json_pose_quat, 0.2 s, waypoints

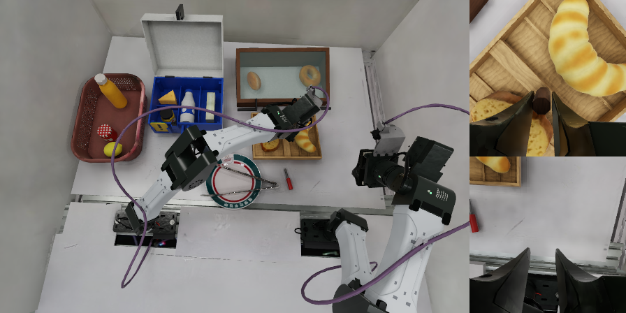R 165 -342 186, 58 5 -81, 10 -99 1, 30. L 334 -163 81, 47 -40 -79, -66 -75 -1, 18. Camera -26 25 839, 31 0 -95, 5 -100 2
{"right": {"position": [0.165, -0.342, 0.186], "rotation": [0.009, -0.951, -0.051, -0.305], "gripper": 0.030}, "left": {"position": [0.334, -0.163, 0.081], "rotation": [0.112, 0.883, -0.336, 0.308], "gripper": 0.018}}

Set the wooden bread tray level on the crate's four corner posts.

{"right": {"position": [0.166, -0.342, 0.186], "rotation": [0.012, -0.950, -0.055, -0.306]}, "left": {"position": [0.345, -0.165, 0.140], "rotation": [0.133, 0.871, -0.328, 0.340], "gripper": 0.000}}
